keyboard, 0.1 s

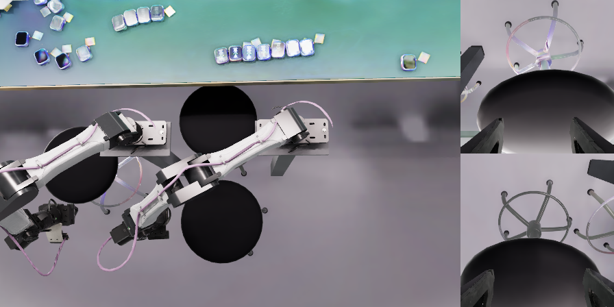R -303 1259 4, 8 100 1, -6 -1 100, 68. L -641 1260 37, 1 97 23, -100 1 1, 49. Camera 1783, -6 98 18, 100 6 0

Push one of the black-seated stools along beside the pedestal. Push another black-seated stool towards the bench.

R> a2 f21 s4 j1 x1 L> a7 f23 s2 i3 x1
